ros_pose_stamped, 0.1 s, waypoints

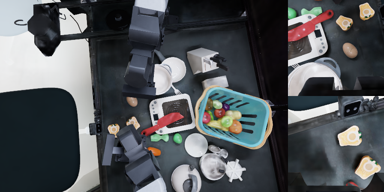R -165 -83 58, -34 10 -94, 28 96 0, 44. L -105 169 128, -10 -37 -92, -97 25 0, 7. Camera -119 31 704, 1 11 -99, 99 -14 0
right_pose: {position: {x: -0.1647, y: -0.0831, z: 0.0579}, orientation: {x: -0.139, y: -0.974, z: -0.025, w: 0.177}}
right_gripper: {position: 0.0445}
left_pose: {position: {x: -0.1055, y: 0.1686, z: 0.1281}, orientation: {x: 0.603, y: -0.774, z: 0.118, w: 0.154}}
left_gripper: {position: 0.0071}

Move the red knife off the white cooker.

right_pose: {position: {x: -0.1323, y: -0.0633, z: 0.0724}, orientation: {x: 0.016, y: -0.986, z: 0.014, w: 0.168}}
right_gripper: {position: 0.0444}
left_pose: {position: {x: -0.1084, y: 0.1815, z: 0.1284}, orientation: {x: 0.603, y: -0.771, z: 0.123, w: 0.163}}
left_gripper: {position: 0.0021}
